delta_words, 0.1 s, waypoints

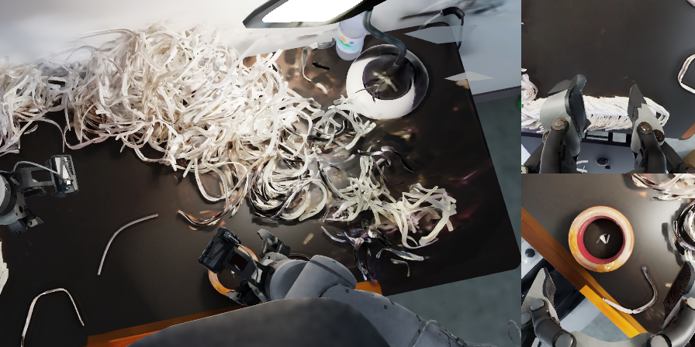R -22 930 79, -42 87 25, 53 1 85, 119. L -418 913 180, 3 100 7, 30 6 -95, 40. Camera 1044, 0 97 26, 100 0 0

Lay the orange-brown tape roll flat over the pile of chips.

R right 48 up 32 away 19 tipaway 1 cw 1 open 1 L left 1 tipaway 0 open 1
